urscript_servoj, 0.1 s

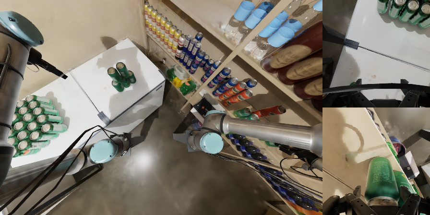R joints -29 -52 87 -105 -60 -126, -56 -955 37, 57 2 -82, -4 100 0, 88. L joints 104 -92 97 -95 -90 47, 430 543 305, 0 0 -100, 55 84 0, 87. Camera 76 2 768, 27 -5 -96, -6 -100 3
servoj([-0.5018, -0.9075, 1.5121, -1.8387, -1.0544, -2.1959]) # right
rq_move(0) # right
servoj([1.8119, -1.6051, 1.6846, -1.6499, -1.5713, 0.8215]) # left
rq_move(2) # left

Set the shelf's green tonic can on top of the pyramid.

servoj([-0.5018, -0.9074, 1.5112, -1.8363, -1.0546, -2.1950]) # right
rq_move(121) # right
rq_move(1) # left
